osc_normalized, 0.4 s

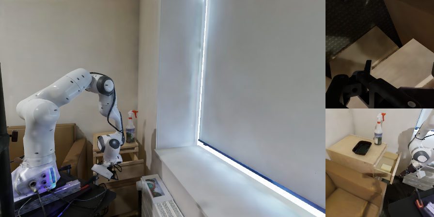R 408 52 -117, 16 47 -87, -29 86 41, 89. Camera -369 -813 534, 88 46 -13, 46 -88 3

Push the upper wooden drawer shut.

[0.056, 0.086, -0.221, -0.012, -0.045, -0.077, -1.00]
